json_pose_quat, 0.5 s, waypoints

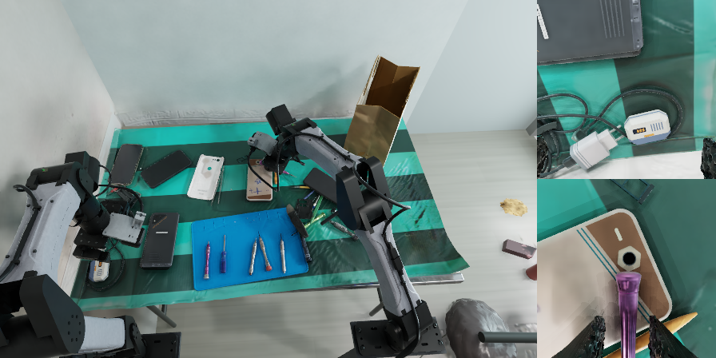R 506 -36 26, 27 30 -91, 87 -48 10, 29. L 223 349 137, -3 0 -100, -98 18 2, 93. Camera -109 5 864, 56 -3 -83, -6 -100 0
{"right": {"position": [0.506, -0.036, 0.026], "rotation": [0.062, -0.837, -0.505, -0.199], "gripper": 0.029}, "left": {"position": [0.223, 0.349, 0.137], "rotation": [0.011, 0.641, -0.767, -0.006], "gripper": 0.093}}

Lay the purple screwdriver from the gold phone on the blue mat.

{"right": {"position": [0.506, -0.036, 0.031], "rotation": [0.057, -0.840, -0.501, -0.201], "gripper": 0.000}, "left": {"position": [0.225, 0.349, 0.137], "rotation": [0.008, 0.642, -0.766, -0.005], "gripper": 0.094}}
